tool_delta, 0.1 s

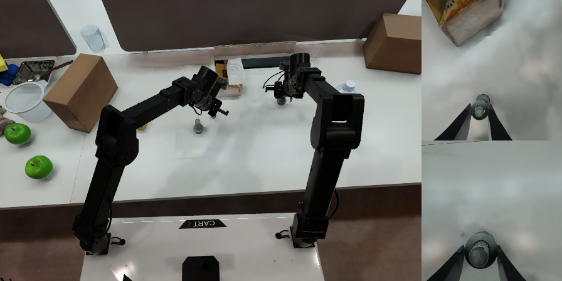R 267 771 649, 1 87 50, 100 0 -2, 36. L -8 770 584, 28 87 40, 82 0 -58, 19. Camera 832, -2 87 50, 100 2 0

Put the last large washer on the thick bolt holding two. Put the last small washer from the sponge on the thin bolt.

R494500508501499500464 L497500508500500500481
